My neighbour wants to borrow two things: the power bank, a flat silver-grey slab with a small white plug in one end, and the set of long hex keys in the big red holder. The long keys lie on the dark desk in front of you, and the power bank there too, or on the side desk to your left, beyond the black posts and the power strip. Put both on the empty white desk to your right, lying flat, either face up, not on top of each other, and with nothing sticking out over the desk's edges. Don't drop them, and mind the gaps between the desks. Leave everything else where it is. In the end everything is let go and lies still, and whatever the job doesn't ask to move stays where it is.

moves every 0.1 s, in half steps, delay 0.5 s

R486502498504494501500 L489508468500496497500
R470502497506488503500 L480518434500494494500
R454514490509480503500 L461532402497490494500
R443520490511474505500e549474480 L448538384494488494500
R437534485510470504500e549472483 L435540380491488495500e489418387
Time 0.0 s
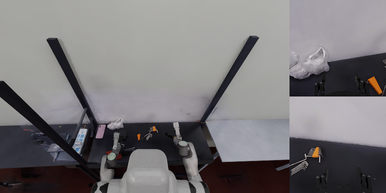C546 R562758390487558580599500516071e590750267 L453764391517526595598498483070e436755248

R436534486511470503500 L428540382491488495500e483410399
R432534485510470504500 L418538386490488499500
R432534485510470504500 L412538389489486500500
R433532486511468505500 L404532398489486500500
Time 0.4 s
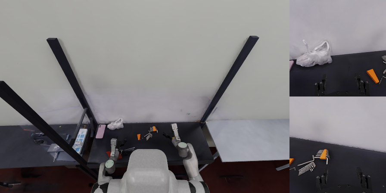C546 R554758390476551582596502527071e594748265 L447767377513525596599495487070e437749235

R432528488511468505500 L398532401486486500500e486422454
R432528488511470503500 L390530409486484503500e478428465
R429524488510468504500 L389528414485486505500
R429524488509468503500 L385524421485488505500
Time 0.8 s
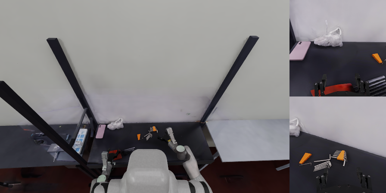C546 R539764387456543579588502548071e601744263 L433773355506529596599490496070e436732216

R428522489510468504500 L378520428486486506500
R423518488509468505500 L373518440485486507500
R425518489509468503500 L370516445482486508500
R423514488507468501500 L367510457483486509500
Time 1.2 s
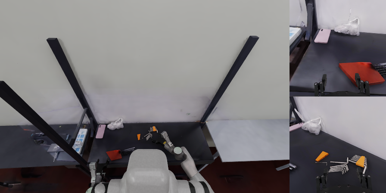C546 R524769384437534570574501567071e602743267 L412779336497536593599490508070e435719208

R422512486506468500500 L365508465483486509500e472514515
R420510485506466500500 L364504478483486509500e462524522
R422508484504466501500 L358496492485484510500
R422504484501466499500 L360494508485484510500
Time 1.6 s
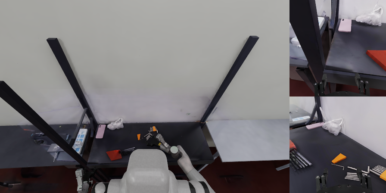C546 R509774380421529554556498583071e600745275 L388783323487546588598494518070e431713206

R422502481501466496500 L362492518485486510500
R423496479500468494500 L367486536486486512500
R424494475498468493500 L368482549488486513500
R426490471496468490500 L383478574489486512500
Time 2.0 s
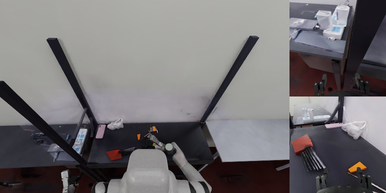C546 R494778376410527535535495594071e594746286 L361785316475556579596502528070e423714209

R427488469494468489500 L390476586490486510500
R427488464494468489500 L415470610495488511500
R428492459496470490500 L428470619497488511500e443522609
R434504459498472496500 L457470633502490507500e456524610
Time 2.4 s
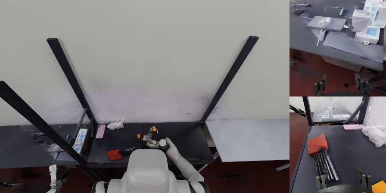C546 R477780369405531509508496600071e585746299 L330784321461563567591515539070e406717221

R440516462501476501500 L472468637506490506500
R458524477503484503500 L490476618507494504500
R474524486503490503500 L494486594507496504500
R490514496e492492512 L497496550
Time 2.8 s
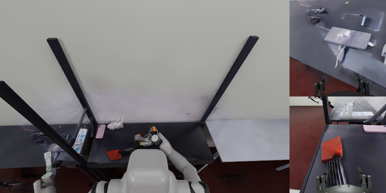C546 R464779362408538489488501599071e576743309 L313781336451564559586523546070e394719237

R494504497e502492510 L499494518
L499498501
R503500503
hold
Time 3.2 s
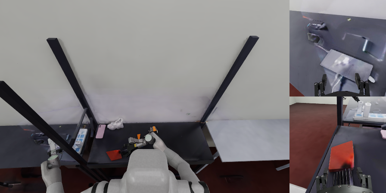C546 R455783356411538476474500597071e567742314 L308776360445560558582526552070e387723256

hold
hold
hold
R497512503500504500500 L482502519
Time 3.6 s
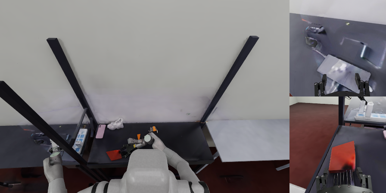C546 R453784355411537475473500596071e565741315 L308776364444559558581525552070e387723260

R494524506 L467504538
R496530499497504500500 L456508552
R493526496 L453512555
R494524494499502499500 L459520546
R494524494500502500500 L466524539501496499500
R496514496499502501460 L479532527
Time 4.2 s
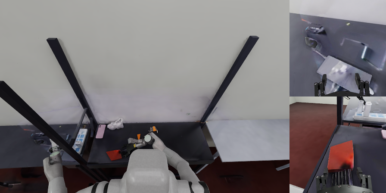C546 R453785356410538476474499597071e565741315 L305777366444559558581525553070e386723264

R497508494497500500460e506494508 L491532521
R497500497500500500460e507492513 L496530510
R501500501501498499460 L499526504
R501500501500500500460 L501514501
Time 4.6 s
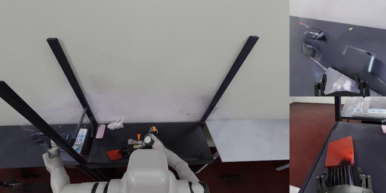C546 R453790356410538478476500597071e564741315 L297781375444559558581526552070e386722280

R500500500500500500460 L501506501
L501500490
L502502477
R499484499 L499502455
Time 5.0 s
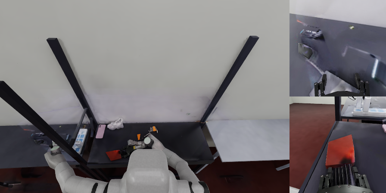C546 R452791356410537478477500597052e564741316 L294787378443559558581525553070e388723290

R499468499 L500504442
R500458500 L498504426
R500456503 L499508414
R500472506e516490512 L498508407
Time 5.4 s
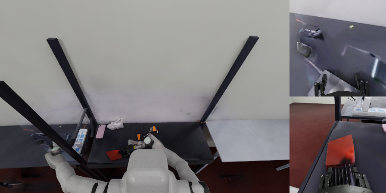C546 R453791356410537478477500597052e564740316 L295788378444559558581524554070e388723289

R497484506e510490512 L498508404
R500494503 L499508405
R500494503 L501508409
R499494501 L502508428
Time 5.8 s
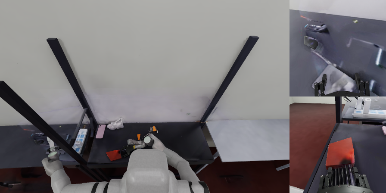C546 R453787355410538478477501597053e566740316 L295787367444558559581523554070e386723276

R499492501 L501506443
R499494501 L501504470
R499496501 L501504487
L503502497
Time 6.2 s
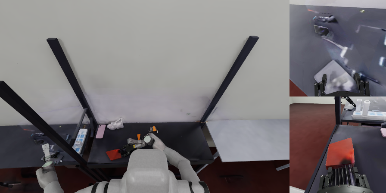C546 R453785355410538478477501597052e568739317 L294787348443558558581524554070e385721260

hold
hold
hold
R527488506501508501490 L500478503
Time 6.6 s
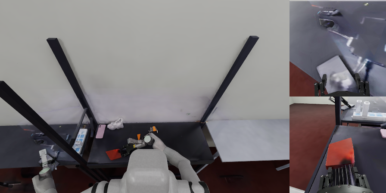C546 R453784356410537478477501597052e568739317 L294788341443559558581525554070e386719253

R553478514502516504490 L500452508
R595482522502528507490 L496440490496506516500
R622490522502534510490 L496444466492512528500
R639498519502536507490 L497464442487514540500
R638502518500538506490 L496472435486514547500
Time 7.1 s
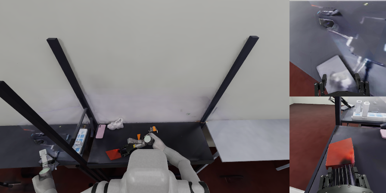C546 R453783356410537479477500597052e570739316 L295788341444559557581525554070e386719252

R636502516502538507490 L500486431486514547462
R636506514502536504490 L501490429487514548462
R638508512500536503490 L508500428487514548474
R636506514502536504490 L514510428484514548492
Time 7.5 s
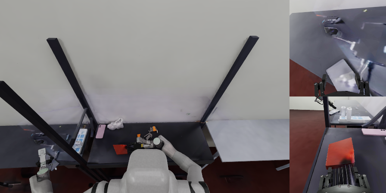C546 R475778362405531502501497600052e590740304 L293775336437551559577543547070e387715244

R636508511501536501490 L527526434486514547500
R637510509501538501490 L537538441486516547500
R636508508501536501490e539460430 L551556463483518544500
R635512507499536501490e532462437 L560564483484518543500
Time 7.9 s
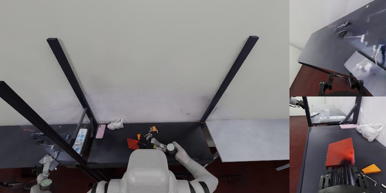C546 R498777366407526525525495597052e606737290 L293771324428533562563569536036e391713236

R633512508499538501490 L565568507483522541500
R632512507499536499490 L563572521478522540500
R632510507499536499490 L540554533482518530500
R633508508500536500490 L522540538486512523500
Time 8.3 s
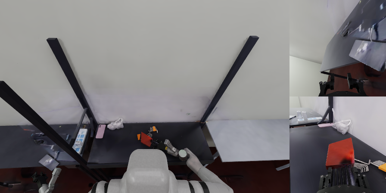C546 R526776371416522550550494586052e618729276 L299775312428512568536591521032e395716232

R635510507499536499490 L506516525493506513500
R635510507499538499490 L500504511
R632510507499538499490e506478473
R632510507497536497490
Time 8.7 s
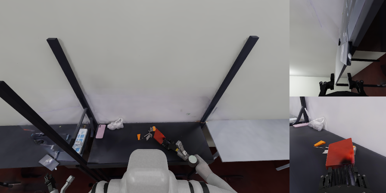C546 R553776375433520571572495569052e624721266 L311788314437502578508600504032e397725237

R635508507497538497490
R633506508497538497490
R633504508497538500490
R632502509497538500490
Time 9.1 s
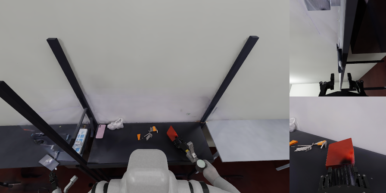C546 R580777377455519587588496547052e627714261 L313791317440501580500600499032e397729242

R633502511497540497490
R633502511494540497490e491514492
R633500511494540500490e489522495
R633500511496542502490
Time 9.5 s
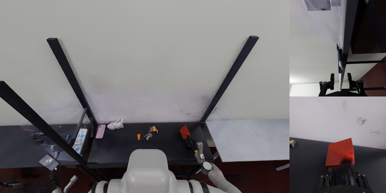C546 R608778380481521596598497520052e628712258 L313791317440501580500600500032e397729242

R632500512496542502490
R633492516496542502490
R635490518496544502490
R632488521496546502490
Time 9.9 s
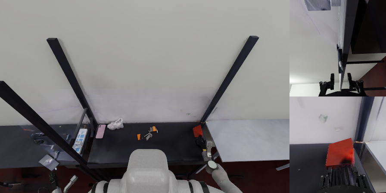C546 R635779382509524597600497491052e627712258 L313791317440501580500600500032e397729242

R629490524494546506490
R628490528495544509490
R603488529499534507490
R576490528500522506490
